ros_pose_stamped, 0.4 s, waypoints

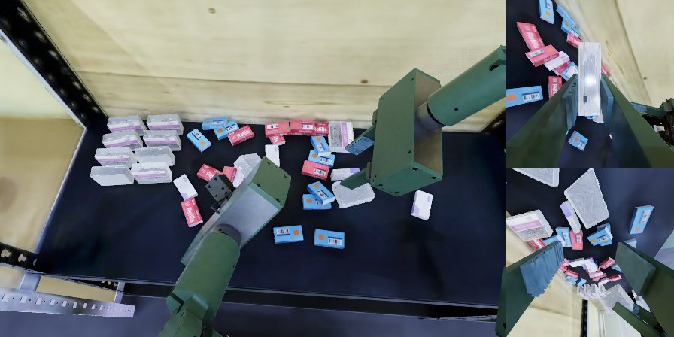R 480 -144 107, 7 35 -94, -98 21 1, 62. L 438 15 125, 79 -16 -59, 41 -58 71, 20. Camera 233 -5 547, 47 6 -88, 6 -100 -3
right_pose: {position: {x: 0.4802, y: -0.1443, z: 0.1074}, orientation: {x: -0.618, y: 0.765, z: 0.116, w: 0.136}}
right_gripper: {position: 0.0625}
left_pose: {position: {x: 0.4379, y: 0.0153, z: 0.1251}, orientation: {x: 0.810, y: 0.373, z: 0.363, w: 0.268}}
left_gripper: {position: 0.0203}

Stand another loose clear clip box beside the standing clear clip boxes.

right_pose: {position: {x: 0.4683, y: -0.1933, z: 0.0746}, orientation: {x: -0.779, y: 0.606, z: -0.076, w: 0.142}}
left_pose: {position: {x: 0.4336, y: 0.1376, z: 0.1177}, orientation: {x: 0.781, y: 0.555, z: 0.251, w: 0.137}}
left_gripper: {position: 0.0000}
